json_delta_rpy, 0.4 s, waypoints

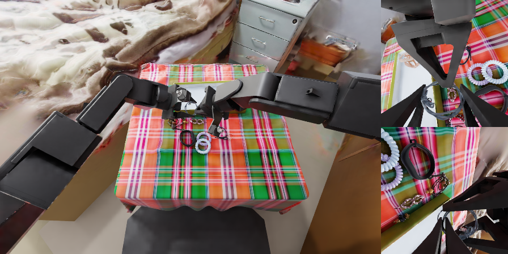R 547 0 108, 20 65 -73, 7 74 67, 4. L 554 19 110, 12 -81 -57, -92 13 -37, 46. Base. Camera 217 25 568, 50 0 -86, 0 -100 0

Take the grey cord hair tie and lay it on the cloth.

{"right": {"position": {"x": -0.8, "y": 0.4, "z": -0.1}, "rotation": {"roll": 0.2, "pitch": 1.0, "yaw": -0.1}, "grip": 0.18}, "left": {"position": {"x": -0.8, "y": 0.0, "z": 0.7}, "rotation": {"roll": 0.2, "pitch": 0.1, "yaw": 0.1}, "grip": 0.41}}
